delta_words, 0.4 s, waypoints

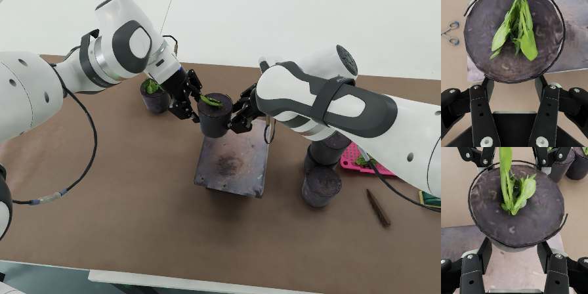R 20 663 527, -63 75 20, 29 -1 96, 56. L -62 667 552, 49 86 -14, -26 -1 -96, 56. Camera 864, -1 84 55, 100 1 0

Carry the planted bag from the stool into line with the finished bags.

R left 86 up 9 away 30 tipleft 1 open 1 L left 46 up 12 away 18 tipaway 1 cw 1 open 1
